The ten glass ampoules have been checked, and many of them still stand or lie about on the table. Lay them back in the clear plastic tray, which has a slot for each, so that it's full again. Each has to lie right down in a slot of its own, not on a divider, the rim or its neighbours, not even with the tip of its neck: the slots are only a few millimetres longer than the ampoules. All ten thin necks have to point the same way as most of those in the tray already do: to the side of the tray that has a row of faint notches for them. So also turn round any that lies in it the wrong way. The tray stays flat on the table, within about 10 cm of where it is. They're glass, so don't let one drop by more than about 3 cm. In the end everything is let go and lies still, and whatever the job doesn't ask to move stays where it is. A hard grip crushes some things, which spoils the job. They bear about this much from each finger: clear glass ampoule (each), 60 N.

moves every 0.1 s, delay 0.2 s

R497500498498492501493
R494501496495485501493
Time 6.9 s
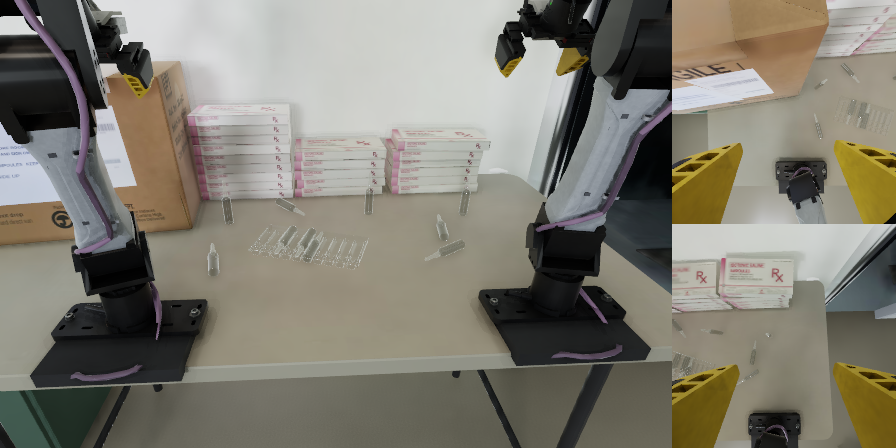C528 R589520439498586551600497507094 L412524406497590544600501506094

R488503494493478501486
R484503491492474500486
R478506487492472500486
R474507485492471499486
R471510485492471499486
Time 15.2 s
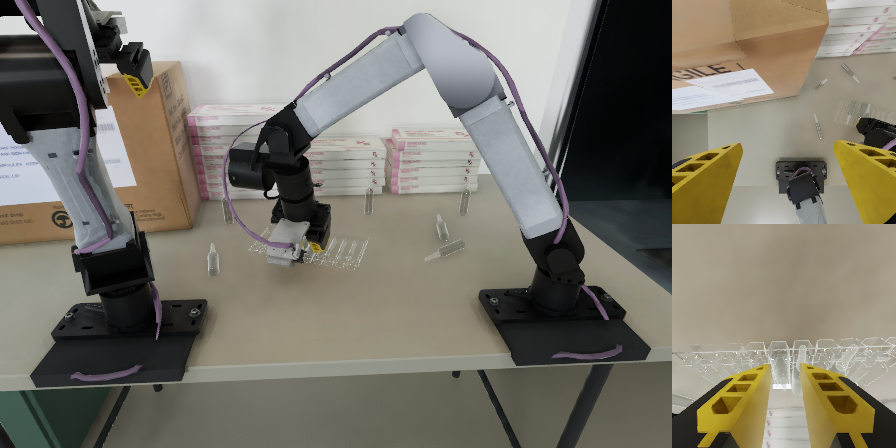C528 R487594407507595529403499526028 L412524406497590544600501506094

R504508499500501499495
R504507499
R503507500
R503506500
R503506500
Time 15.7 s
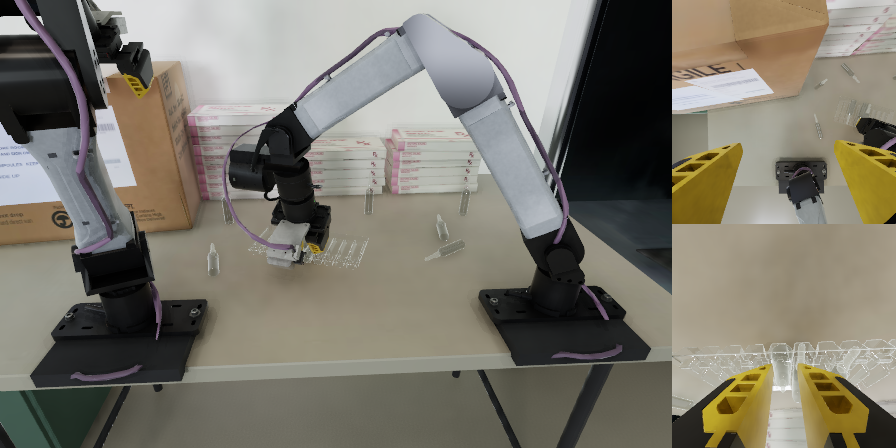C528 R487595407507595530403499526024 L412524406497590544600501506094

R503506499
R503505499
R502505499
R502505499
R503505499
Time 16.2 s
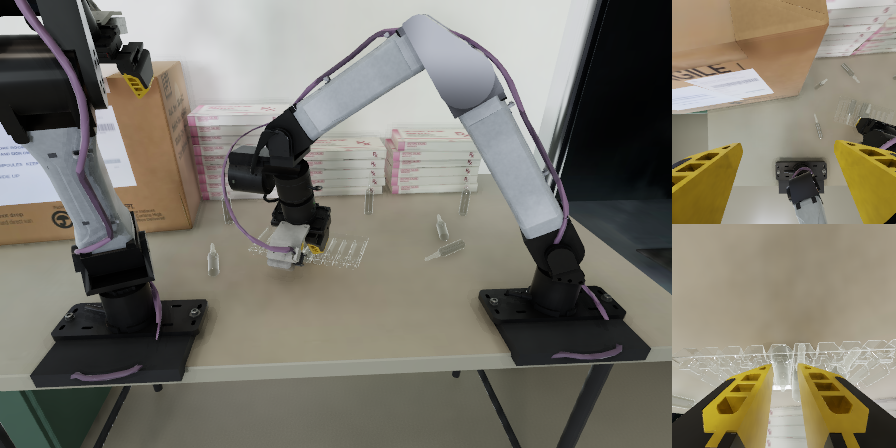C528 R487595407507595531404499526024 L412524406497590544600501506094

R502505499
R502505499
R502505499
R502505499
R502505499
R503505499498501500493
R502505499498501500493
R502505499498500500488
R500503499498500500489
R500503499498500500490
R500503499498500500493
R500503499498500500493
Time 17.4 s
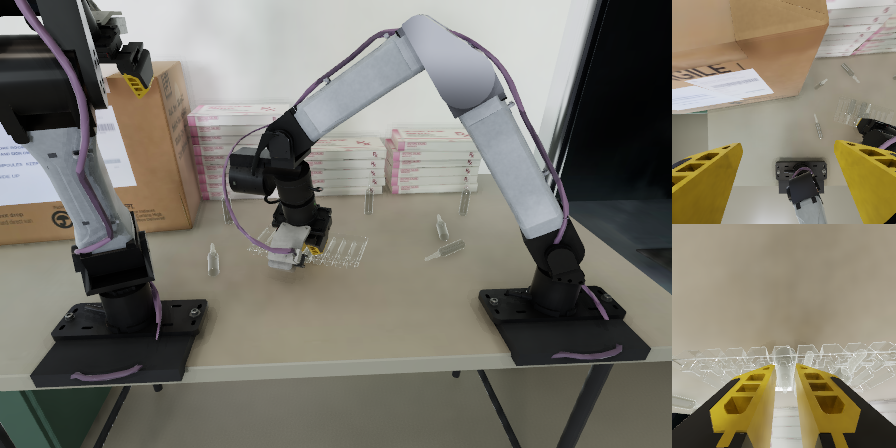C528 R488596407508595531404499527018 L412524406497590544600501506094

R500500499
R500497499
R500492499
R501487499
R501487499
R501487499
R501487499
R500487499
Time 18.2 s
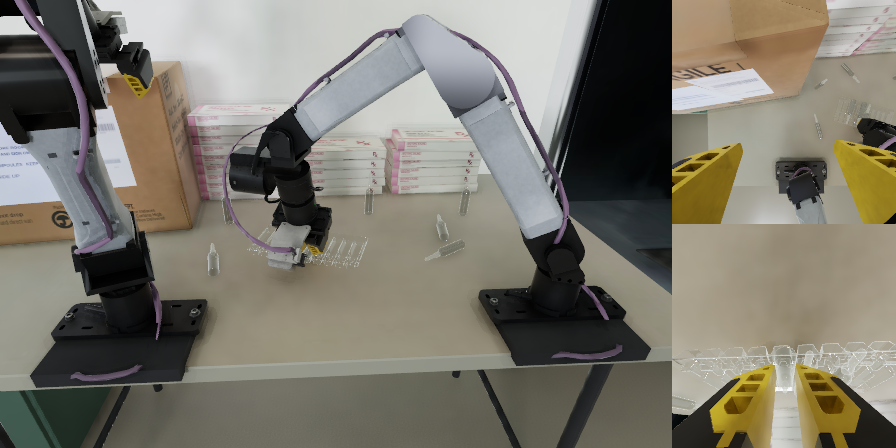C528 R488596407508595531404499527018 L412524406497590544600501506094

R501487499
R501487499
R500488500
R499489501
R497490502
R497492502503500502490
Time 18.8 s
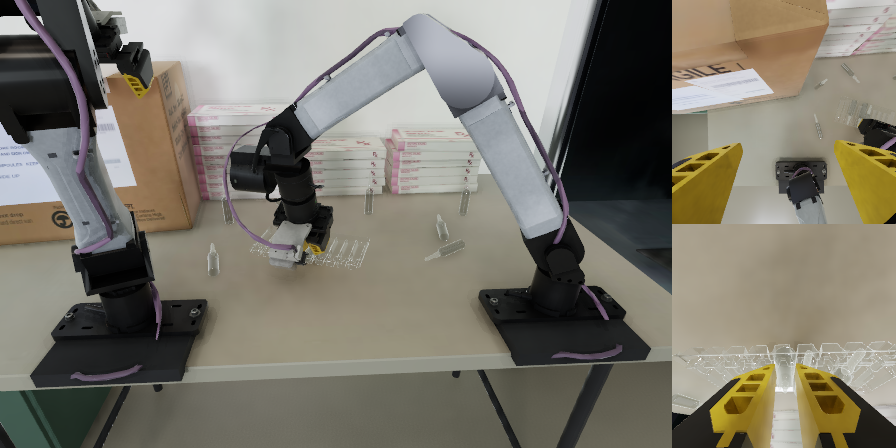C528 R489595406510596528404502527018 L412524406497590544600501506094

R497492502502500502490
R496493502
R496493502
R497494502
R498496501
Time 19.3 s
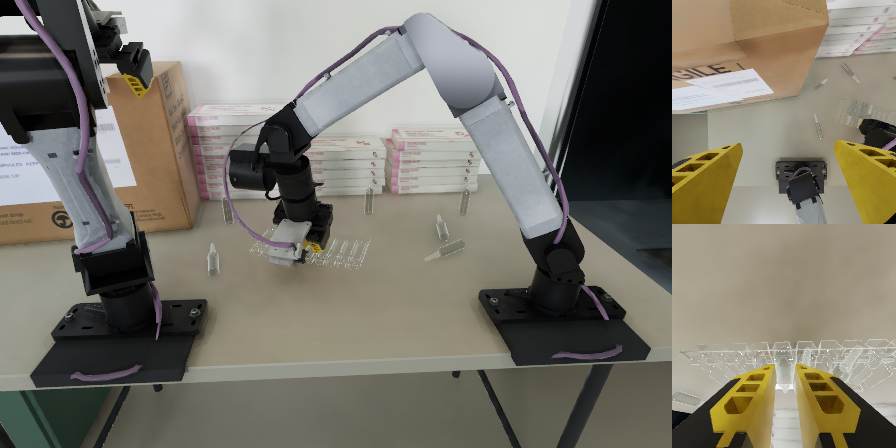C528 R488594406509596528404501527017 L412524406497590544600501506094

hold
hold
hold
hold
hold
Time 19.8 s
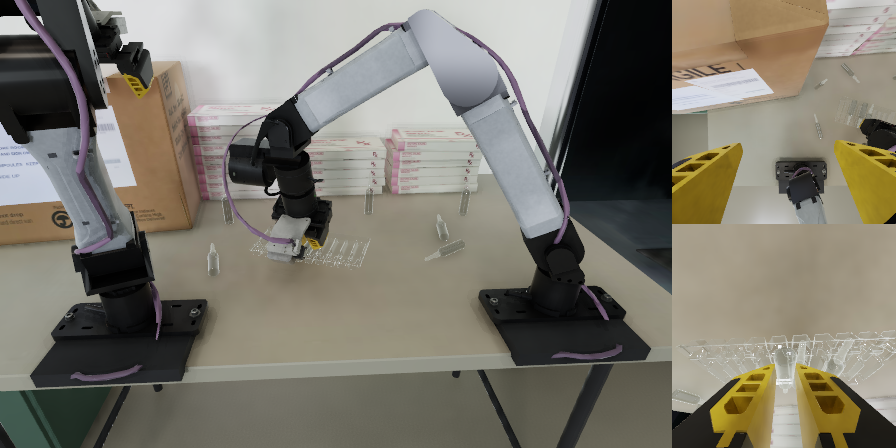C528 R488592407508595529404500527017 L412524406497590544600501506094

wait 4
R500498500
R500495500
R500490500 L508506496497506500493
R501485500 L517512491493513499493
R507479504494505501490 L523522489490518499486
R512474507489510503490 L525529487489520500486
R518470516484515505490 L524535489489521501486
R522469521482517507490 L522537492489520502486
R518478513484513505490 L514527496493515503489
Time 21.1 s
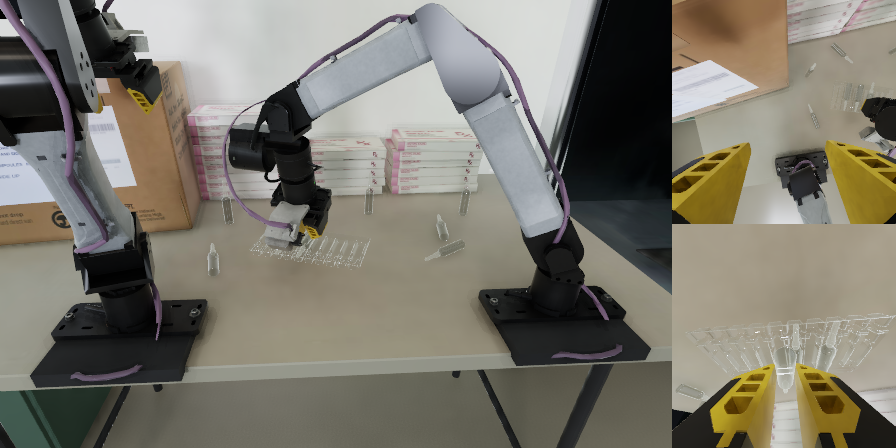C528 R488586409507597525405498532017 L419531404505594535599499490075

R516486505484511505490 L512527500495514504486
R513492500483510505490 L512530502496514504488
R510494497484509506490 L513529501496513504493
R506494498489524506490 L513531502496513504500
R502494496493538505490 L514532504496513505500
